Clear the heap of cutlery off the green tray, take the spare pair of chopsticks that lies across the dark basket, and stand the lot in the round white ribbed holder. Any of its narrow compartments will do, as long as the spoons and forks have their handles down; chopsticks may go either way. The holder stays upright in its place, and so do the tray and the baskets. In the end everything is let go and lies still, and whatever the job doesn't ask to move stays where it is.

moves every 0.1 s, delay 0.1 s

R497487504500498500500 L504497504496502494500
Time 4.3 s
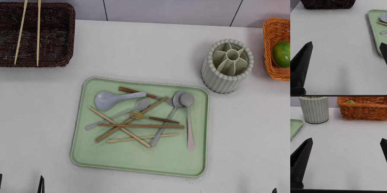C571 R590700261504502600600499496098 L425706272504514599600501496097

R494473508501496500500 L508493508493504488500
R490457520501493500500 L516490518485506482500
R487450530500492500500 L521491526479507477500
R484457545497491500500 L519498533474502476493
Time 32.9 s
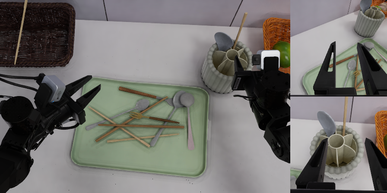C571 R567685338496538593600502503058 L471676323567522571574489434030

R510470442521485508517 L442514544484474518500
R516479454522488505518 L442518546482476519495
R517486464521491502511 L443522546480478519495
R513491473518493499511 L446525545480481518500
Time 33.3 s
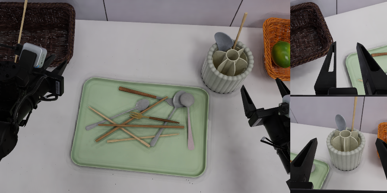C571 R568675318476512596597507524086 L448680340529550581594501466027

R512496478515495498507 L450527543480484517500
R508499485510496498506 L455530539480486516500
R506501491506498498500 L459532536481489515500
R503501496503500498500 L466533531482492514500
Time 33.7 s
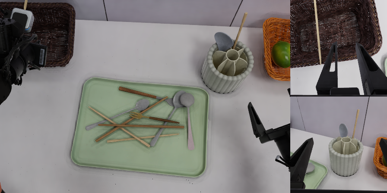C571 R571673310468494594595500532096 L429685355497570571597520485026

R502502500 L469534528483493512500
L477532522486495509500
L482530518489496507500
L489523511492498505500
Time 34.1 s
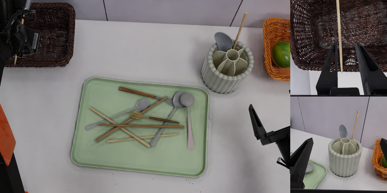C571 R572673309467493594594498533096 L419692364479579557594532489026

L493516508494499503500
L497511504496500502500
L498506504
L499504501
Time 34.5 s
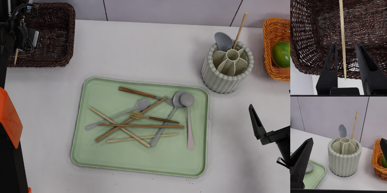C571 R572673309467493594595498532096 L417697366476582552593535488026

L499502500
hold
hold
hold
hold
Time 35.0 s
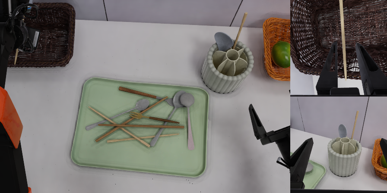C571 R572673309468493594595498532096 L416697366475582552593536488026

L496508508501501500500
L493515515
L492520516500501499500
L493521515500502499500
L494517513
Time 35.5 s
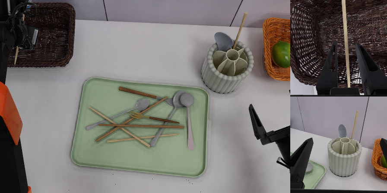C571 R572673309468493594595498532096 L414702371476581553592536487026

L496514509
L498512508
L498512507
L499507504500500500475
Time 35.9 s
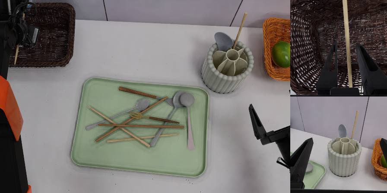C571 R572673309468493594595498532096 L412706375476581554592536487026

L500504502500500500475
L501501501500501499489
hold
hold
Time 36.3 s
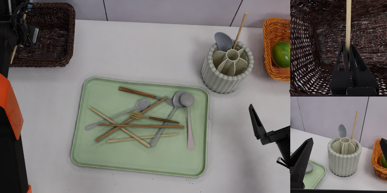C571 R572673309468493594595498532096 L412708376476581554592536487005

hold
hold
hold
hold
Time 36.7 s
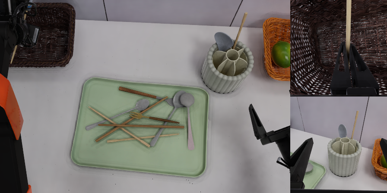C571 R572673309468493594595498532096 L412708376477581554592536486005

hold
L501485499504500500497
L501470499507500500497
L516454489508503496497
L531443480509505492497
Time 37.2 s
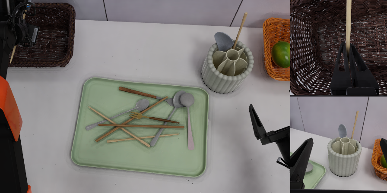C571 R572673309468493594595498532096 L413704375478580556593535487005

L530455479508505493497
L527471483509505495497
L526482482509505493497
L531485477509506492497
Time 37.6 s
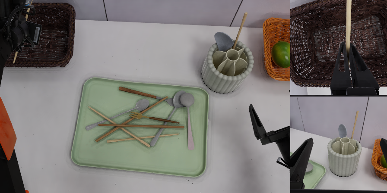C571 R572673309468493594595498532096 L423692369490576565595527484005

L538479472513509491497
L544473468516511489497
L551471461517513486497
L557470458518516484497
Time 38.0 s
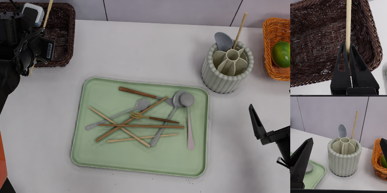C571 R572673309468493594595498532096 L437689359509566574596515475005

L560471454518518484497
L561471453518520484497
R489496496501492503493 L561472453516522484497
R477492493501485504493 L560474454515523484497
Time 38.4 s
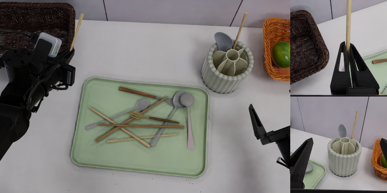C571 R571673309466492594594498534095 L460681343542544579588500453004

R464488489501476506482 L560476455514524484497
R453484486501469507485 L560480454513525484497
R449483486501466505478 L560482455512527485497
R449484486500465504485 L561484455511528486497
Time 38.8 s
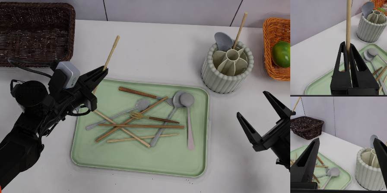C571 R556668304436487576576504565074 L483672326575516565566493425004

R451485487499465502479 L560485457510528487497
R451486488498465501485 L561490457508529488497
R457488490498468500483 L557493462506527490497
R461491491498471498489 L552496466506525492497
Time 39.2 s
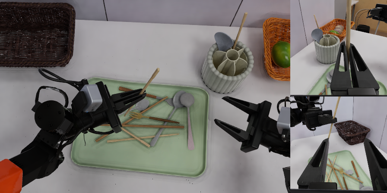C571 R537660298408484536536505593048 L505663307594491532531496405004

R471495495498479498491 L539498476504518494497
R479497497498486498495 L528500484502512496497
R489500498498493499500 L515502492501506499497
R495501498498497500500 L507501497
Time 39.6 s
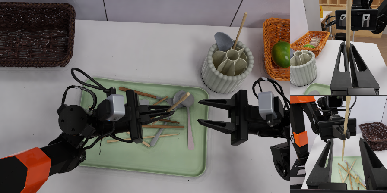C571 R527657297402487512512506599037 L517661298598482509510500400004

R497501498 L502500499
R498501498 L501499498
R498501498 L501499498
R498500497 L501499498
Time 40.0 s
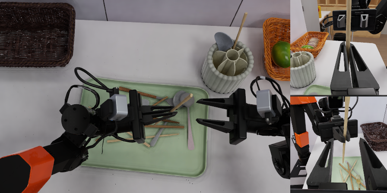C571 R527657297402487511511507599037 L518661298598482509509500400004

R498500498 L501499498
hold
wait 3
R489499501
R477498502
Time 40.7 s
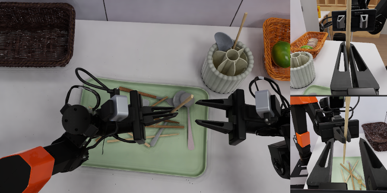C571 R526657297401487510510507599037 L518661298598482508508500400004

R475498502
R478498503
R481499503
R482499502
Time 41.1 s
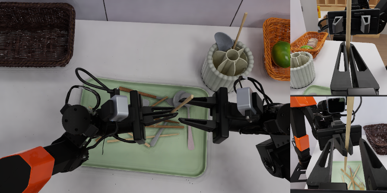C571 R517656297401487510509508599037 L519661298598482508508500400004

R490500502501500499464
R496500502501500500464
R500500502500500500480
hold
